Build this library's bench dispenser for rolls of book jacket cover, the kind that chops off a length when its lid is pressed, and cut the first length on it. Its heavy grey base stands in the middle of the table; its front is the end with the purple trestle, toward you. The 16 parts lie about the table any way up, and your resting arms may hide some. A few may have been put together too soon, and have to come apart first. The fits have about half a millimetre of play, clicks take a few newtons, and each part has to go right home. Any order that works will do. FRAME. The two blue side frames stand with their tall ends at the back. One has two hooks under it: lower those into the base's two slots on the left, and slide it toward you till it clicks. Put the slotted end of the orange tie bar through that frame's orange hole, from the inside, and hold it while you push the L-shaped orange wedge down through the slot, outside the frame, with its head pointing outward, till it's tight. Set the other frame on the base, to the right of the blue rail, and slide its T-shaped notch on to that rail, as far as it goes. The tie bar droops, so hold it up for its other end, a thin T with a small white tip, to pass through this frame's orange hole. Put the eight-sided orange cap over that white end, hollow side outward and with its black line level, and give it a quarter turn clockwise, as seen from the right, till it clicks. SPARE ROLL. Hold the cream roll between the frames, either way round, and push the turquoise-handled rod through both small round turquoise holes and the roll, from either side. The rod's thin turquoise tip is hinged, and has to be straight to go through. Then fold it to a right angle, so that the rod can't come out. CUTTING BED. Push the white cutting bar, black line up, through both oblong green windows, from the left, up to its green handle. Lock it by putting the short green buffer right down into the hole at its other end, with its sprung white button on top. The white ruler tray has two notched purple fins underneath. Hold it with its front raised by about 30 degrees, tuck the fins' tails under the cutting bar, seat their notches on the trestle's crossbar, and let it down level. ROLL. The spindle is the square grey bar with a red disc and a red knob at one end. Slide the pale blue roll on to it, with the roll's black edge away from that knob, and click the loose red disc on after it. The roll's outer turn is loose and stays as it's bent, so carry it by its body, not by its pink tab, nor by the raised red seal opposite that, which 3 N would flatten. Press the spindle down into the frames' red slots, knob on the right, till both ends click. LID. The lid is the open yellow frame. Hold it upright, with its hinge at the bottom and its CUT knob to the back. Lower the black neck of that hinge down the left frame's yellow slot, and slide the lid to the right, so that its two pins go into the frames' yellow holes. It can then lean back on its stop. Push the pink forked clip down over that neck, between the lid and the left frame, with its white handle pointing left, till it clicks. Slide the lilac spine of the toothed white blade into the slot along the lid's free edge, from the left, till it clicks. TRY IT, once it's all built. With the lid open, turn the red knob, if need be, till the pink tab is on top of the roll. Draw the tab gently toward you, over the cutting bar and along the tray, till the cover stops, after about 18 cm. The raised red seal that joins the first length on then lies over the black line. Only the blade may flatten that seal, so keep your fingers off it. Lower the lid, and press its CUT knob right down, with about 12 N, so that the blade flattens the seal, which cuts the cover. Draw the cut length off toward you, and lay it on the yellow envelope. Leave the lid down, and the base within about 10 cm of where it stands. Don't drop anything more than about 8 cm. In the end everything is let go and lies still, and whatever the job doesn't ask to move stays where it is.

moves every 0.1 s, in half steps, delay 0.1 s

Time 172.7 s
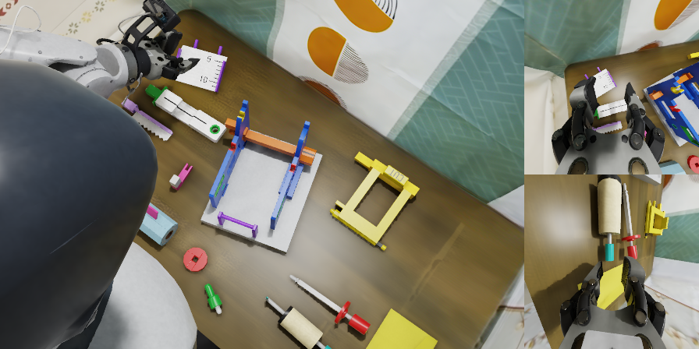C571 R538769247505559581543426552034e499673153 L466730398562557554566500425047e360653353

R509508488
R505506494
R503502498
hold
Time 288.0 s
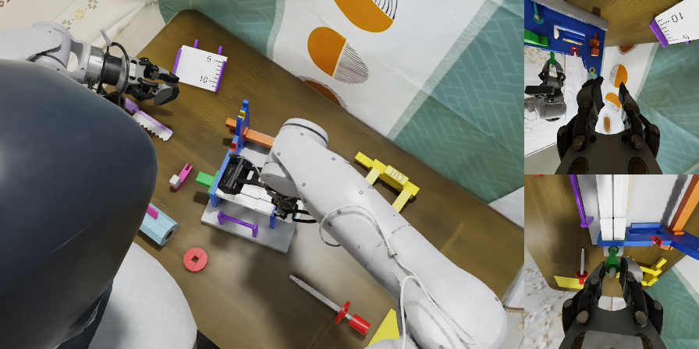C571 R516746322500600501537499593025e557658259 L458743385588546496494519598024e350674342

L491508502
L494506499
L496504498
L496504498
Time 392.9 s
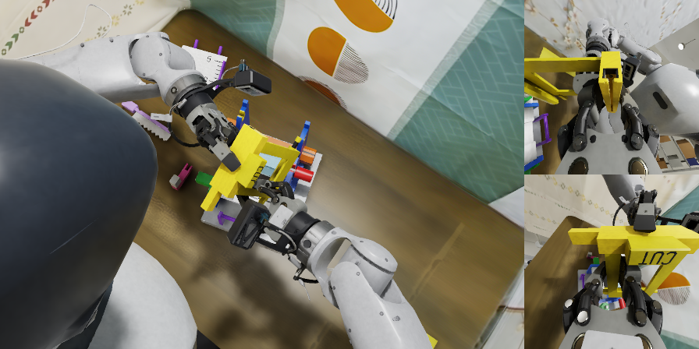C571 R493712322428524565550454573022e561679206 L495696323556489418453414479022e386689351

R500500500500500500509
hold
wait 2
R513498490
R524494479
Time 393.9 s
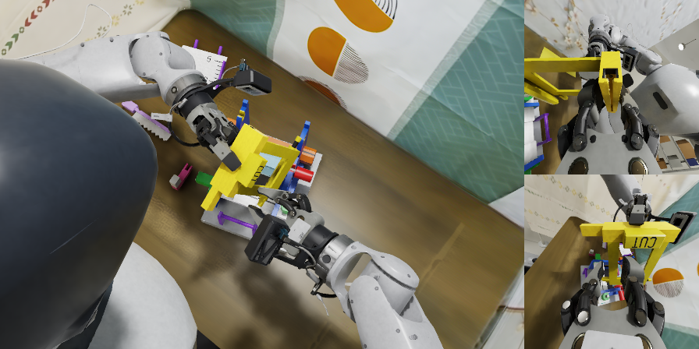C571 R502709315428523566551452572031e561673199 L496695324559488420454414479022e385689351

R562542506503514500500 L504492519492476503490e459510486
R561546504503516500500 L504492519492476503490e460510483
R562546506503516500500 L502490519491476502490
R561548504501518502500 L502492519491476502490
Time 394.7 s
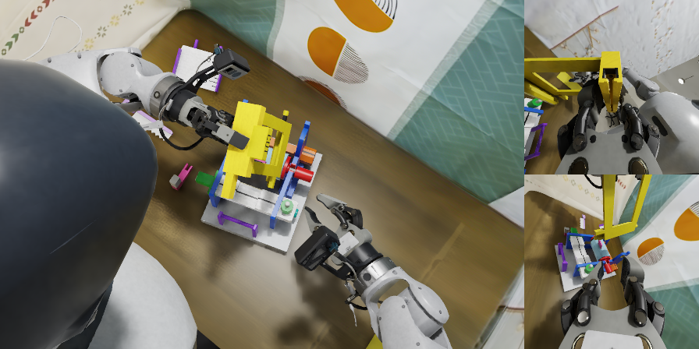C571 R528725319448518583568449553031e560674197 L499691332584482448465410474022e371690346

R558544504498522501500 L503498518491476502490
R559544505497524502500 L503500518491476502490
R558546507495526504500 L506502521491474504490
R550540503496524501500 L502502516492478503490
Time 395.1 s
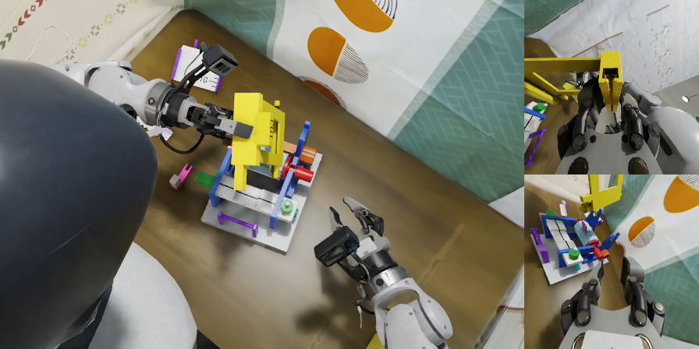C571 R541733321463518591577450541031e559676197 L500690337592481467472408474022e366690344

R547540502494524502500 L502502516492476503490
R555542503492528503500 L505504524490470503490
R542534503494520502500 L502502513491478502490
R531528501494516502500 L504506515491476504490
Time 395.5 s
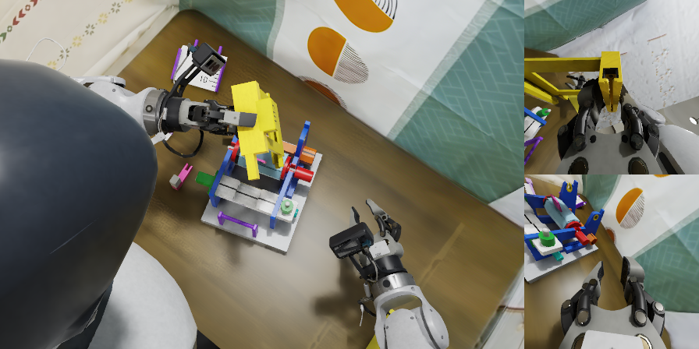C571 R551740322479521595583452529031e559678198 L501690341597481485477406475022e363691341

R535528503494520502500 L507504525490468503490
R520520500496512501500e495514496 L505504524488466501490
R503508498e494510495 L507506522487464502490
L508506524487464502490
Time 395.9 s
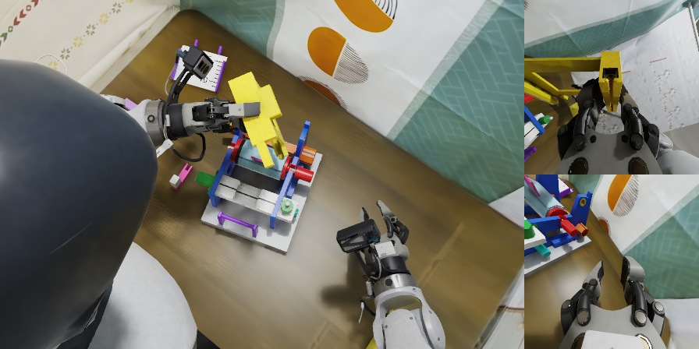C571 R556743322487523596586453523031e558680198 L503691348598483513486403478022e363694339

R499504498 L507506522487466502490
L508508524487466502490
L510510523487466502490
L510512523487464502490
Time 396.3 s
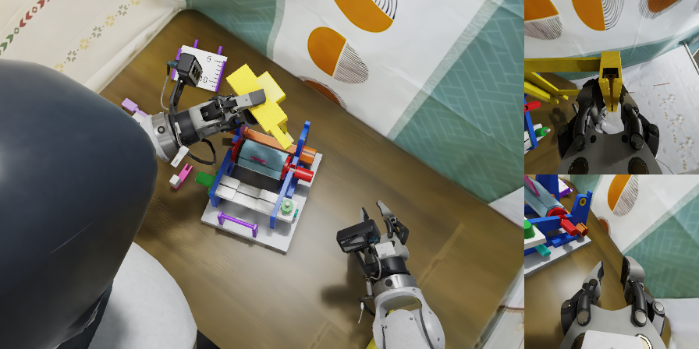C571 R555743322487524596586454523031e558680197 L504693355591488540494401484022e368701335

L508514521487464502490
L508518521487466502490e554538479
L510522523487466502490e560536477
L511524524487466502490
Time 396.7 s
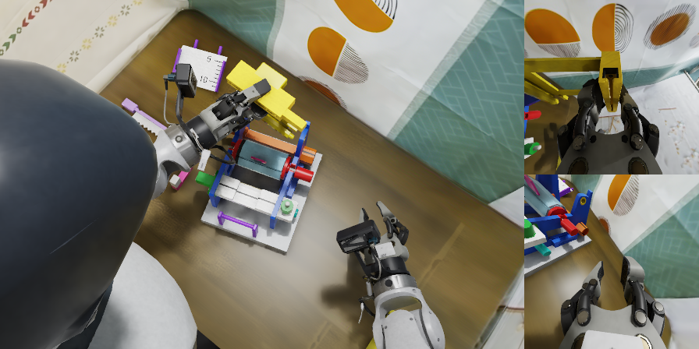C571 R556744322487524596586454523031e558680197 L505696361577494564499400493022e379709330

L511522522488468501490
L507518512492480503490
L506516508495488504490
L501518512496488501490
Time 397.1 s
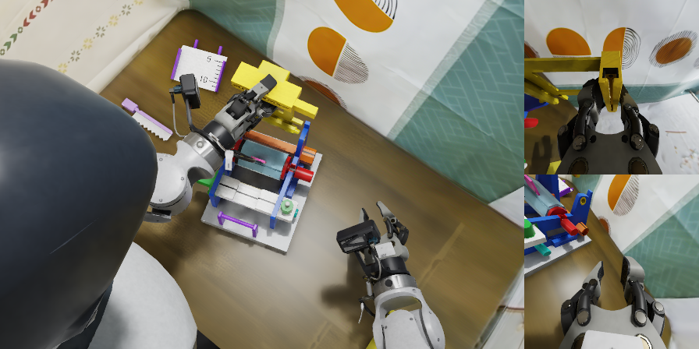C571 R556744322487524596586454523031e558680197 L507699364565500576501400499022e388714325

L502518509497490500490
L500516507498490501490
L500510503498494501490
L502512499
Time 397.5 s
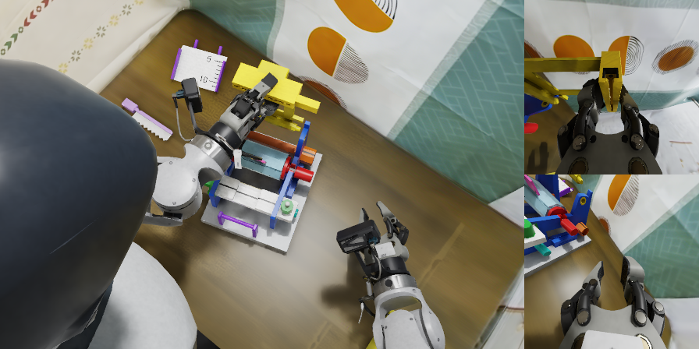C571 R556744322487524596586454523031e558680197 L507702365560501580501400501022e391715323

L500516500
L499518498
L500512497
L500508497
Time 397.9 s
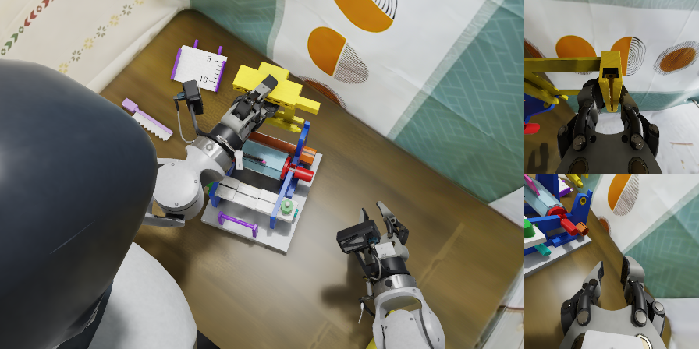C571 R556744322487524596586454523031e558680197 L507704366560501580501400501022e392716323

L499504498
L499504498
L500504497
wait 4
L500504500500498500490
L499506498
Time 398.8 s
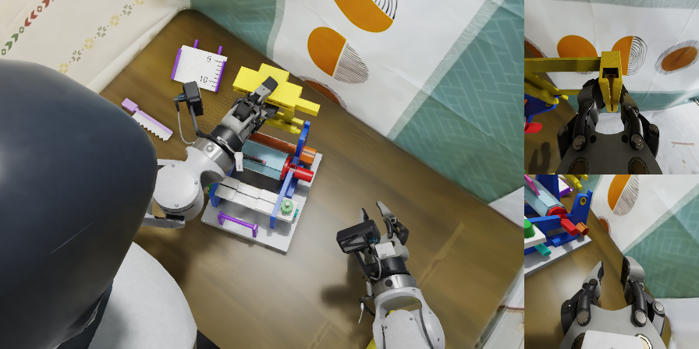C571 R556744322487524596586454523031e558680197 L507704365560501580501400501022e392716322

L499504498
L500502500
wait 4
L500504500
L500508500
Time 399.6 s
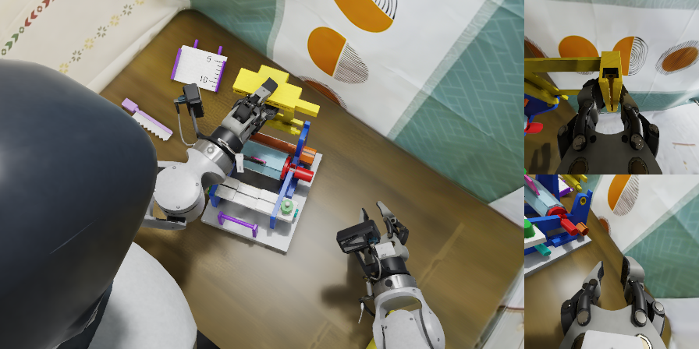C571 R556744322487524596586454523031e558680197 L507705365560501580501400501022e392716322

L500512500
L500512500
L500508500
hold
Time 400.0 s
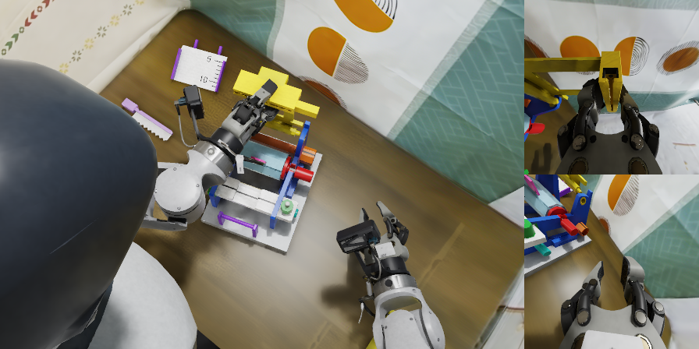C571 R556744322487524596586454523031e558680197 L507707365559501580501400501022e392716322

hold
hold
L500506500
L500510500
L499512498
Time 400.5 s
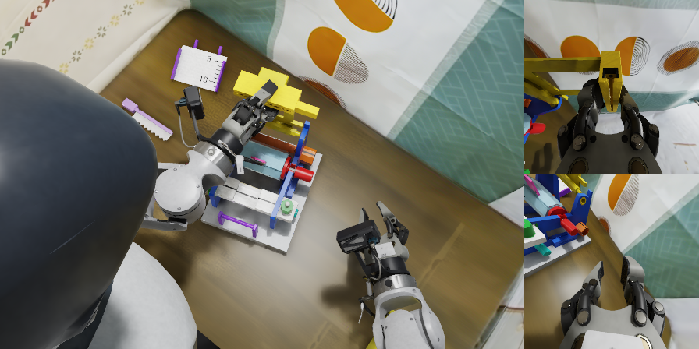C571 R556744322487524596586454523031e558680197 L507708365560501580501400501022e391716322

L499512498
L500508500
L500504500
hold
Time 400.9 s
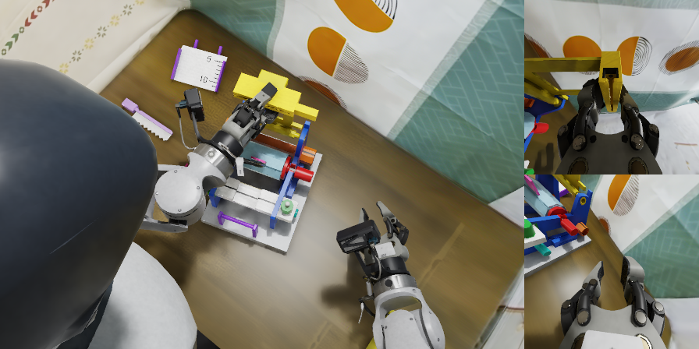C571 R556744322487524596586454523031e558680197 L507709365560501580501400501022e391716321

hold
L500502500
L500504500
hold
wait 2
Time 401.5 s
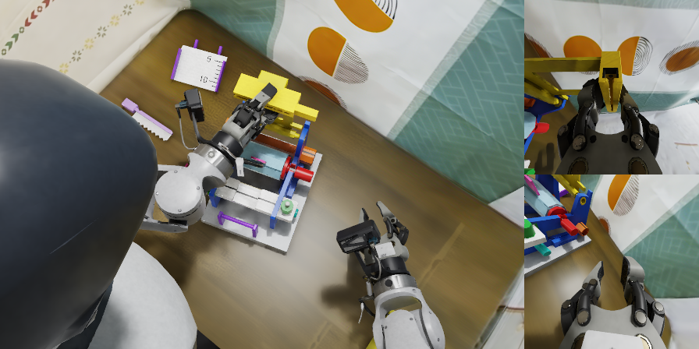C571 R556744322487524596586454523031e558680197 L507710365560501580501400501022e391716321

hold
L503500498
L508500497
L509498496
L511498494
L508498497
L505498496
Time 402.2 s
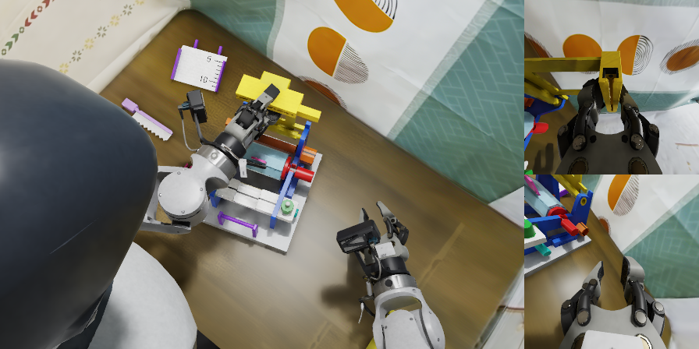C571 R556744322487524596586454523031e558680197 L508710365559501581501400501022e393717321

L503498498
L503500498
L503500498
L503498498
L503498498
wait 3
L500498497
L499496498
L499496496
L498498497
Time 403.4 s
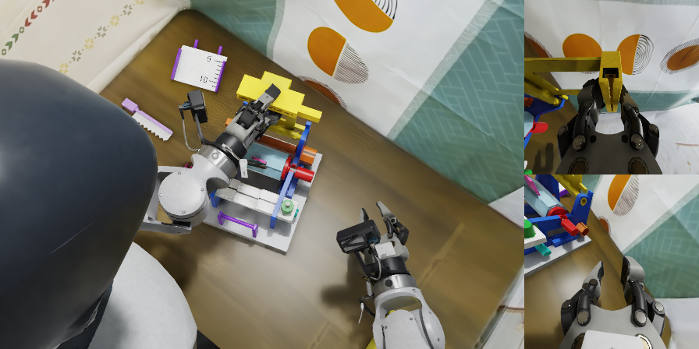C571 R556744322487524596586454523031e558680197 L508709364559501580501400501022e393717321

L499500498
L502500499
hold
L503500500
hold
L503498500
hold
L502496499
L503498498
L503500498
L503498498
L502498496
L502498496
L503498498
L503498498
L502498496
L502498496
L503498498
L503498498
L502498496
L502498496
L503498498
L503498498
L499498498
L496498498
L494498499
L491498502499500498490
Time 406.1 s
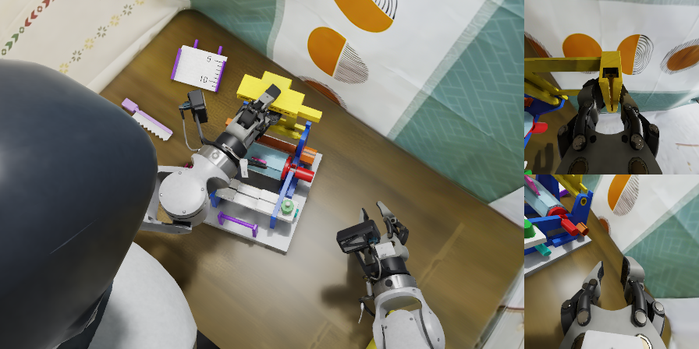C571 R556744322487524596586454523031e558680197 L508709364560501580501400501022e393717321

L494498502
L494498502
L496500501
L497500502
L497500502
L497500502
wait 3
L500500500
L504500499
L506500498
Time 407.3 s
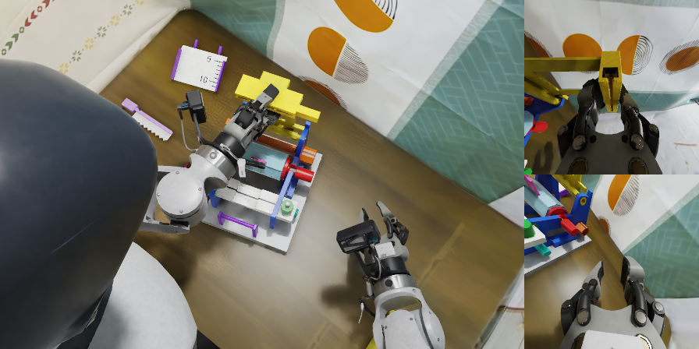C571 R556744322487524596586454523031e558680197 L508709364559501580500400501022e392717321

L508500497500498500490
L508498497
L506498498
hold
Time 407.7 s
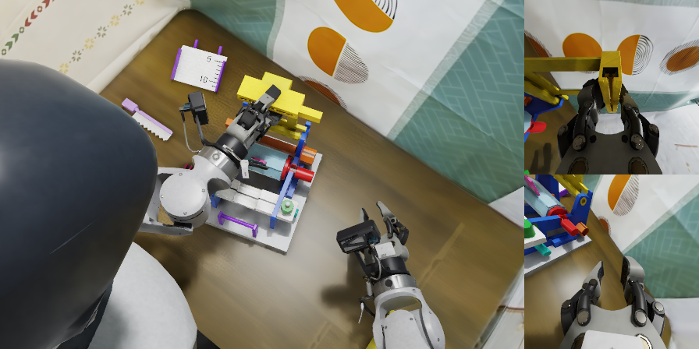C571 R556744322487524596586454523031e558680197 L509709364559502581500400502022e394717320

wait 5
L503500500
L506500498498498501490
L504500499
hold
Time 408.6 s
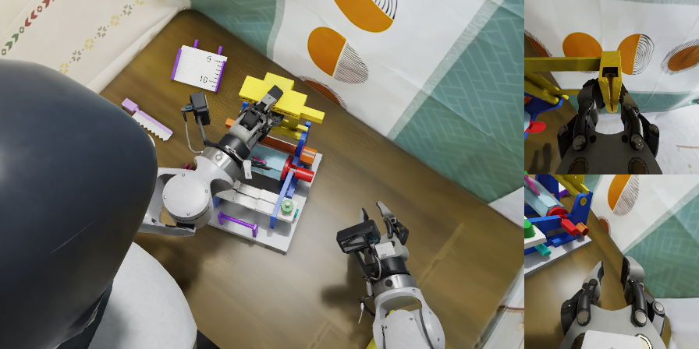C571 R556744322487524596586454523031e558680197 L510709364558502581501400502022e395717320

hold
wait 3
L502500506495500504490
L504500512491500504490
L505500516488500504490
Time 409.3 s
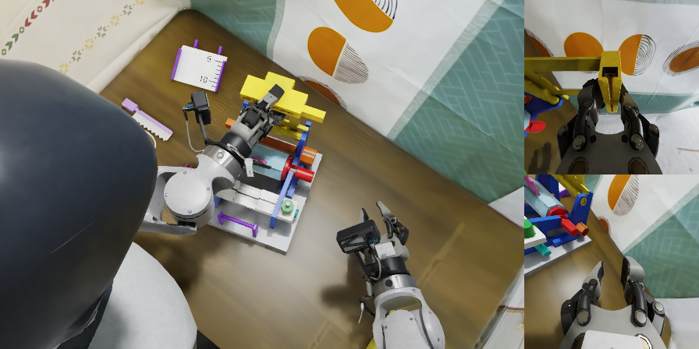C571 R556744322487524596586454523031e558680197 L510710365558506581503400506022e396717320

L506502518486500505490
L507502520485500506490
L506502518485500506490
L503500510491500502490
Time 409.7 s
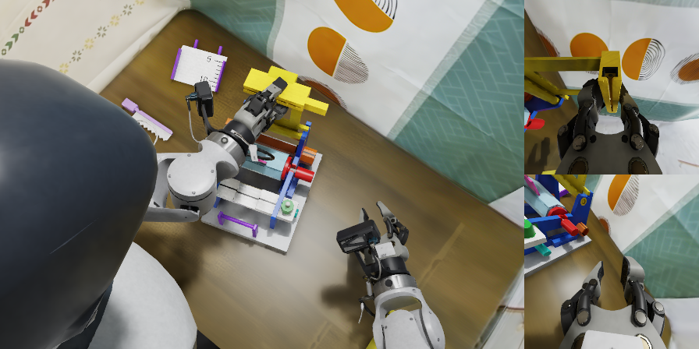C571 R556744322487524596586454523031e558680197 L512710369557518580507402517022e398717321

L502500509494500502490
L504502512491500504490
L505502514490500503490
L504502512491500502490
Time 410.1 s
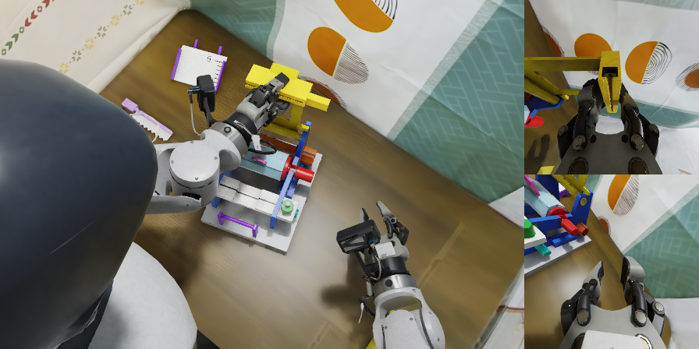C571 R556744322487524596586454523031e558680197 L512711371557524579509403523022e400716321

L505502514490500503490
L503500510492500503490
L501498504
hold
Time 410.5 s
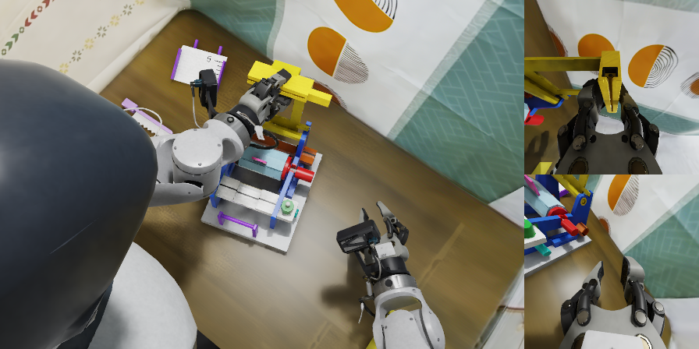C571 R556744322487524596586454523031e558680197 L513711372557529577511405527022e402716321

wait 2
L500500500
hold
L500500500500500500514
L500500500500500500512
L500500500500500500509
L498506501
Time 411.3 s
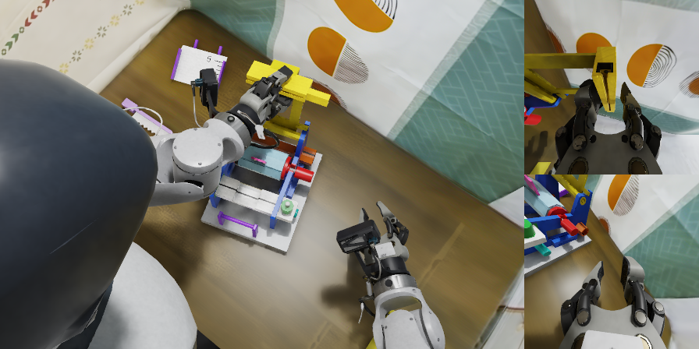C571 R556744322487524596586454523031e558680197 L513710372557528577511404527032e402716321

L498506501
L498506501
L494502495
L489500488
L476492468
L464486449
